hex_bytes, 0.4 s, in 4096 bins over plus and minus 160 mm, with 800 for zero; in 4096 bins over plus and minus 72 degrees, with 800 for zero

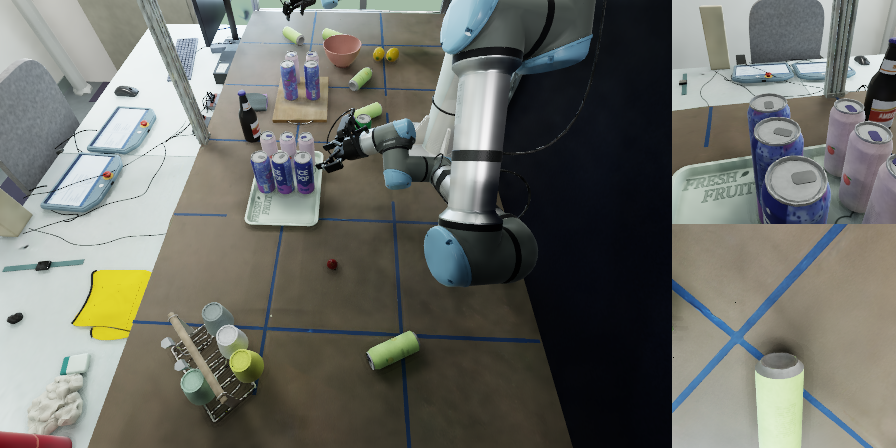R -218 858 1890, -22 94 26, -76 0 -66, 88. L -57 823 838, -82 53 22, 26 -1 97, 88. Camera 1009, 0 82 57, 100 1 0

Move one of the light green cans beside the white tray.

7E77CF9338037FB8030007FF8017FC7FE8017FD00D
